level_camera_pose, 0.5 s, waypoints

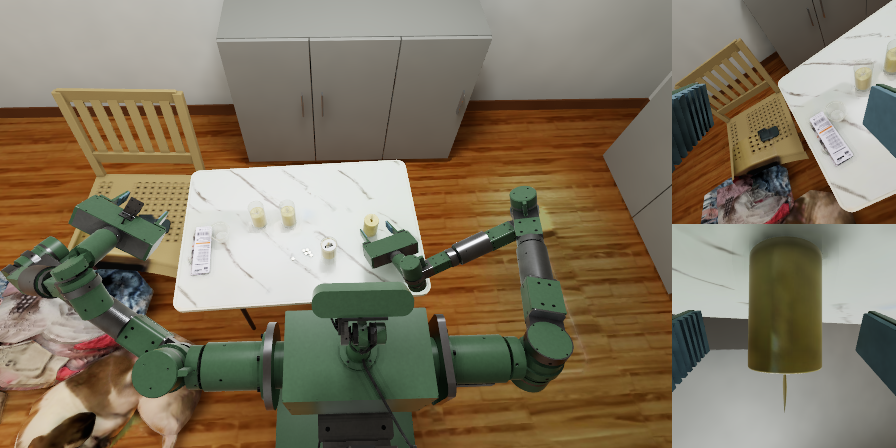R 137 1156 669, -32 43 84, -93 0 -36, 86. L -429 772 503, -1 59 81, 85 43 -31, 86. Camera 1212, 1 86 51, 100 -1 0
R534789417468543584407500464086 L393693376499559581585543469086

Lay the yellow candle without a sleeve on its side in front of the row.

R532792424468543584407501464086
